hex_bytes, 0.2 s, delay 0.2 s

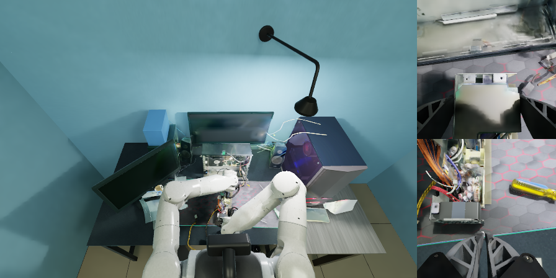R 104 1100 313, 5 92 40, 99 1 -15, 5. L 107 1113 544, 5 94 34, 99 0 -16, 68. Camera 1165, -1 76 65, 100 1 0

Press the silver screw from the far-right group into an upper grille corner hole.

7F67E6808800800800FFF800800800800800800AC9
